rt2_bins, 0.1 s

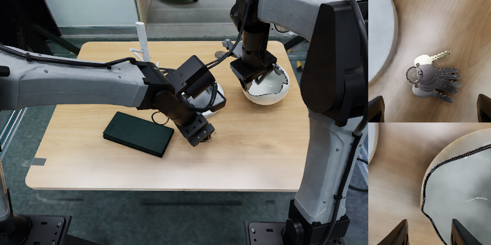R 395 -249 87, 4 -17 -98, 48 -86 17, 40. L 269 -95 50, 23 -37 -90, -84 -55 1, 82. Camera -60 -77 556, 56 3 -83, 3 -100 -2

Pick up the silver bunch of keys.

0 129 127 131 129 127 128 150 128 127 125 129 128 126 45
